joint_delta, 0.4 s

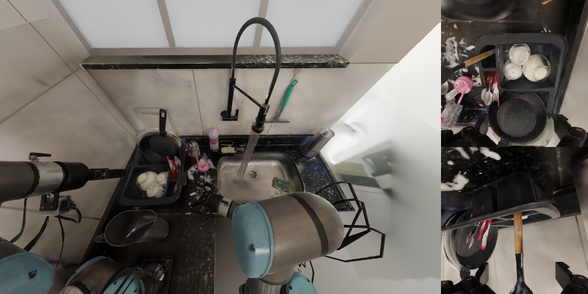R joints 101 -60 144 -249 -36 -4, 357 120 206, 40 90 -16, -90 42 14, 87. L joints 73 -126 112 -102 -82 -16, 369 371 424, 46 0 -89, -1 100 0, 88. Camera 176 -30 853, 58 0 -82, -1 -100 0

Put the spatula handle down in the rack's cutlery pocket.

R488488514504512494499
